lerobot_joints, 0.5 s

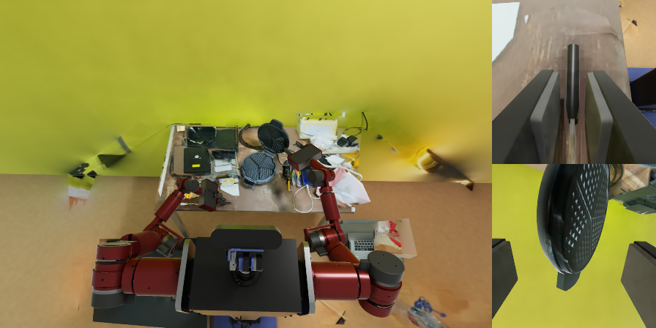R joints 144 -105 86 53 21 -43 -31, 682 -230 219, 80 49 -35, -54 84 -6, 66. L joints -113 -97 119 -69 -41 73 64, 452 135 22, 0 -65 -76, -100 -1 1, 15. Camera -125 0 1342, 53 1 -85, 2 -100 0
{"right_j1.pos": 143.6, "right_j2.pos": -104.7, "right_j3.pos": 86.2, "right_j4.pos": 53.3, "right_j5.pos": 20.6, "right_j6.pos": -43.1, "right_j7.pos": -30.7, "right_grip.pos": 84, "left_j1.pos": -112.6, "left_j2.pos": -97.4, "left_j3.pos": 119.5, "left_j4.pos": -69.0, "left_j5.pos": -40.7, "left_j6.pos": 73.0, "left_j7.pos": 64.3, "left_grip.pos": 19}

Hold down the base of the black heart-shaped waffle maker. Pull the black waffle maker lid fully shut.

{"right_j1.pos": 145.8, "right_j2.pos": -105.3, "right_j3.pos": 86.7, "right_j4.pos": 48.6, "right_j5.pos": 20.5, "right_j6.pos": -40.7, "right_j7.pos": -30.2, "right_grip.pos": 84, "left_j1.pos": -112.7, "left_j2.pos": -97.0, "left_j3.pos": 119.7, "left_j4.pos": -75.2, "left_j5.pos": -40.2, "left_j6.pos": 77.4, "left_j7.pos": 60.1, "left_grip.pos": 26}
